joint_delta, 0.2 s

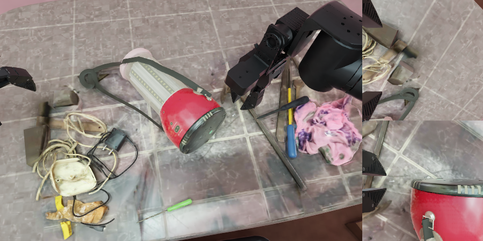R joints -64 -43 70 -94 10 14 90, 475 -137 69, -8 12 -99, 81 58 1, 22. L joints -64 81 -61 -96 162 38 62, 488 385 152, 28 -18 -94, 52 -80 31, 103. Camera 155 59 761, 38 -5 -92, -12 -99 0

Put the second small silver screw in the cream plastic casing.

R493503517509494496491499 L500500500500500500500501
